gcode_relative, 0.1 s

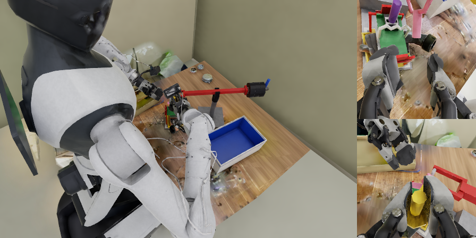R 321 4 280, 16 95 -26, 98 -12 16, 13. L 306 113 204, 42 -77 -48, -68 -62 40, 33. Camera -6 -477 919, 35 47 -81, 80 -60 0

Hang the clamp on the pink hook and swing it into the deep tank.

T1 G91 G1 X0.0 Y0.0 Z0.0 A0.0 B0.0 C0.0 S10.7
T2 G91 G1 X0.0 Y0.0 Z0.0 A0.0 B0.0 C0.0 S33.7
